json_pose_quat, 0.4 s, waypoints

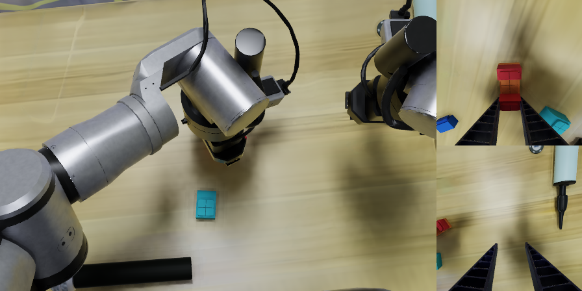R 378 -266 151, 24 -3 -97, -12 -99 0, 44. L 396 -30 32, 2 -5 -100, -93 -37 0, 31. Camera 153 -8 892, 27 -3 -96, -11 -99 0
{"right": {"position": [0.378, -0.266, 0.151], "rotation": [0.008, 0.991, -0.060, 0.123], "gripper": 0.044}, "left": {"position": [0.396, -0.030, 0.032], "rotation": [0.015, 0.828, -0.559, 0.022], "gripper": 0.031}}

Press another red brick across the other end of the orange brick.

{"right": {"gripper": 0.045}, "left": {"position": [0.396, -0.030, 0.030], "rotation": [0.014, 0.829, -0.559, 0.020], "gripper": 0.000}}
